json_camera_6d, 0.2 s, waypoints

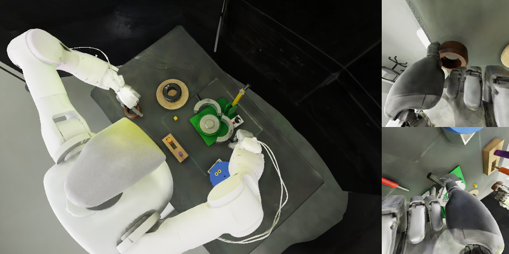R 206 74 1036, -23 33 92, -66 64 -39, 23, tips -48 -80 197, -45 -109 196, -27 -77 97, -7 -79 92, 11 -87 82. L -304 -100 1126, 1 26 97, 92 38 -11, 81, tips -60 49 197, -62 147 197, -27 78 99, -5 79 94, 13 85 84. Camera 1119, -2 -24 -97
{"right": {"position": [0.206, 0.074, 1.036], "rotation": [0.714, 0.696, -0.074, -0.663, 0.638, -0.392], "gripper": 0.023, "thumb": [-0.048, -0.080, 0.197], "index": [-0.045, -0.109, 0.196], "middle": [-0.027, -0.077, 0.097], "ring": [-0.007, -0.079, 0.092], "little": [0.011, -0.087, 0.082]}, "left": {"position": [-0.304, -0.100, 1.126], "rotation": [0.400, -0.887, 0.232, 0.916, 0.384, -0.112], "gripper": 0.081, "thumb": [-0.060, 0.049, 0.197], "index": [-0.062, 0.147, 0.197], "middle": [-0.027, 0.078, 0.099], "ring": [-0.005, 0.079, 0.094], "little": [0.013, 0.085, 0.084]}}

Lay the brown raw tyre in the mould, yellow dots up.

{"right": {"position": [0.200, 0.048, 0.997], "rotation": [0.659, 0.746, 0.092, -0.686, 0.647, -0.332], "gripper": 0.035, "thumb": [-0.049, -0.078, 0.198], "index": [-0.046, -0.112, 0.197], "middle": [-0.027, -0.077, 0.097], "ring": [-0.007, -0.079, 0.092], "little": [0.011, -0.087, 0.082]}, "left": {"position": [-0.291, -0.107, 1.100], "rotation": [0.212, -0.936, 0.280, 0.977, 0.197, -0.078], "gripper": 0.038, "thumb": [-0.060, 0.048, 0.197], "index": [-0.062, 0.147, 0.197], "middle": [-0.027, 0.078, 0.099], "ring": [-0.005, 0.079, 0.094], "little": [0.013, 0.085, 0.084]}}
